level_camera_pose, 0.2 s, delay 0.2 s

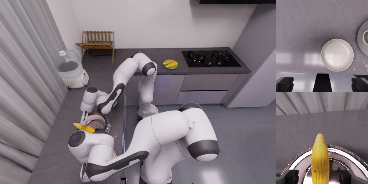R -419 906 549, -40 87 -27, -17 22 96, 55. L -246 796 219, -2 100 -2, -5 2 100, 78. Camera 1119, 0 74 68, 100 0 0
R395726387460587473483522596055 L439699305498600498495502600078

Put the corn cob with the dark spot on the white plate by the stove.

R391734385463589473483521596064
